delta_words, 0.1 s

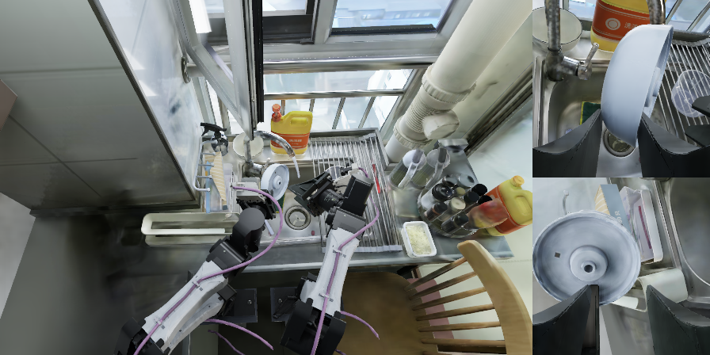R 86 762 386, -54 42 73, 41 89 -21, 49. L -6 757 385, 18 15 97, 95 -29 -13, 29. Camera 982, 0 87 50, 100 0 0

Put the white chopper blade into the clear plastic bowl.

R right 5 down 36 away 7 ccw 4 tipright 9 open 1 L left 7 up 4 near 1 tipaway 2 cw 3 tipleft 10 close 11
